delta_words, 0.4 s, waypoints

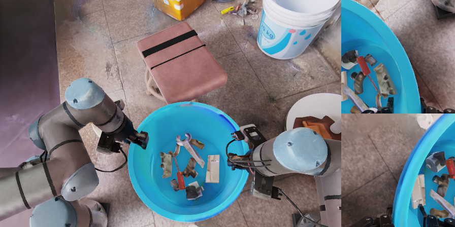R 138 715 172, -18 97 13, -94 -21 26, 42. L -190 714 260, 20 98 -6, -94 21 26, 40. Camera 874, -10 88 46, 99 11 0

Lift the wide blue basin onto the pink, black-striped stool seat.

R right 0 close 41 L right 0 close 40
